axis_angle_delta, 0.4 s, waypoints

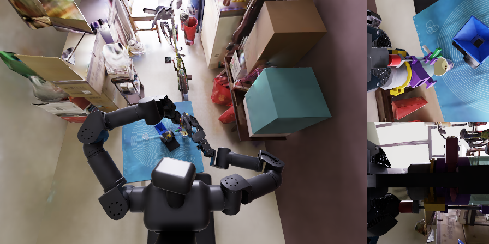R 436 -58 435, 88 48 2, -48 88 0, 16. L 430 -3 428, -9 -37 -92, 97 -23 0, 0. Camera 74 -34 1341, 35 0 -94, -2 -100 -1

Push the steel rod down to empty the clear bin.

right position: 0.0 0.0 0.2; rotation: 0.60 -0.79 0.15 0.2; gripper: 0.0
left position: -0.1 0.3 2.2; rotation: -0.21 0.84 0.51 0.9
